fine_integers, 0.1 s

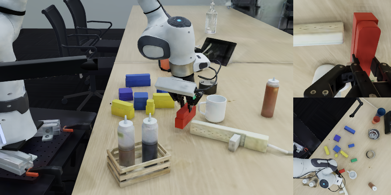R 230 -548 83, 27 -12 -95, 37 93 -1, 24. Camera -750 -542 554, 90 13 -40, 15 -99 0
23035,-54838,8323,5377,27936,-928,2434

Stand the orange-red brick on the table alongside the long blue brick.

25251,-52138,15304,6352,27867,-871,0
